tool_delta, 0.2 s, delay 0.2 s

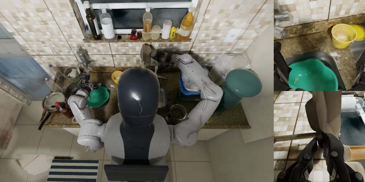R 87 794 752, -96 0 27, 1 -100 3, 11. L -349 933 637, 29 27 92, 95 -3 -30, 121. Camera 1135, -2 87 49, 100 2 0

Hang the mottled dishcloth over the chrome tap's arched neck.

R489500503500500502489
